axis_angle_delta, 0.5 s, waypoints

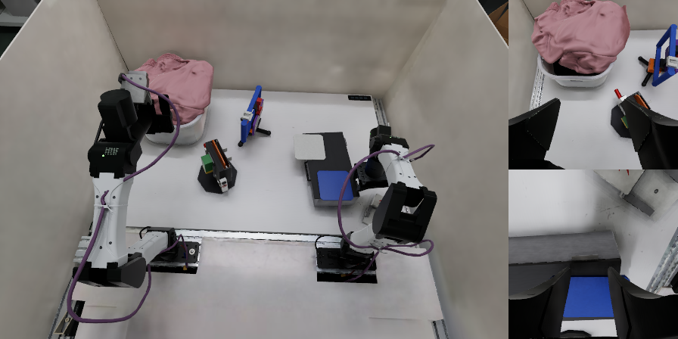R 252 -359 106, 1 -22 -97, -100 -4 0, 48. L 298 313 390, 94 2 -35, 2 -100 -1, 85. Camera -200 26 988, 49 0 -87, 4 -100 2

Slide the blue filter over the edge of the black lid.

right position: 0.1 0.3 -0.7; rotation: -0.02 1.00 0.09 0.4; gripper: 4.7
left position: 0.0 0.0 0.0; gripper: 8.5
